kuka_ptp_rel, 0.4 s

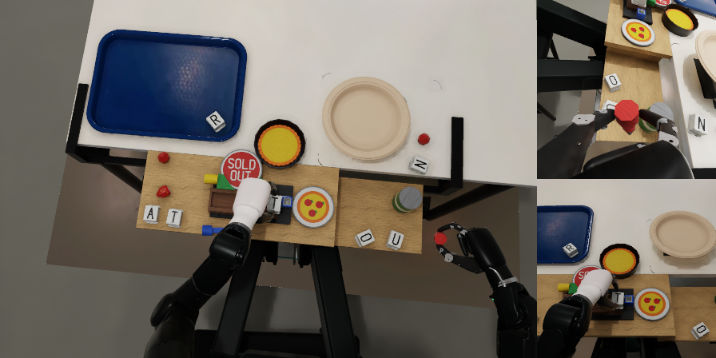R joints 1 -51 -8 -12 -1 0 29, 371 -328 119, 18 71 -68, 96 2 27, 25, tips 0 101 182, 1 141 180, -8 100 123, -30 101 120, -51 110 120. L joints -25 11 -25 -20 75 23 -59, 426 65 54, 6 -50 -87, 100 -1 7, 36, tips 12 104 185, 12 155 185, 14 106 127, 37 110 123, 59 116 121. Camera 226 54 1233, 22 2 -98, 9 -100 0

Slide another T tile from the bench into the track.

R: GRIP(9.4)
L: PTP_REL {A1 0.72, A2 -0.58, A3 0.28, A4 -0.10, A5 1.28, A6 0.23, A7 0.44}
L: GRIP(21.2)
